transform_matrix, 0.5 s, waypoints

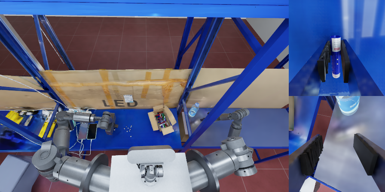R 394 -519 165, 35 32 -88, 28 -93 -23, 42. L 385 279 40, 0 0 -100, -99 13 0, 13. Camera -128 36 1299, 57 -4 -82, -4 -100 1
right matrix: 0.895 0.281 0.347 0.394 0.169 -0.933 0.318 -0.519 0.413 -0.226 -0.882 0.165; gripper: 0.042
left matrix: -0.126 -0.992 -0.002 0.385 -0.992 0.126 -0.003 0.279 0.004 0.002 -1.000 0.040; gripper: 0.013

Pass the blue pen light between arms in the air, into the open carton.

right matrix: 0.891 0.307 0.333 0.389 0.122 -0.871 0.476 -0.499 0.437 -0.383 -0.814 0.212; gripper: 0.040
left matrix: -0.658 -0.753 -0.006 0.385 -0.753 0.658 0.000 0.248 0.004 0.005 -1.000 0.086; gripper: 0.010
